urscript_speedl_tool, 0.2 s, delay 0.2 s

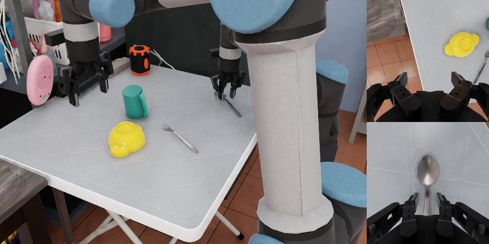R 165 667 1223, 0 100 0, 92 0 39, 36. L -229 453 818, 0 100 -1, 61 1 79, 85. Camera 704, 0 54 84, 100 -1 0

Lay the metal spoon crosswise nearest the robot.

speedl(in_tool([-0.001, 0.000, 0.005, 0.00, 0.01, 0.00]), a=5) # right
rq_move(254) # right
speedl(in_tool([0.000, 0.000, 0.000, 0.00, 0.00, 0.00]), a=5) # left
rq_move(0) # left
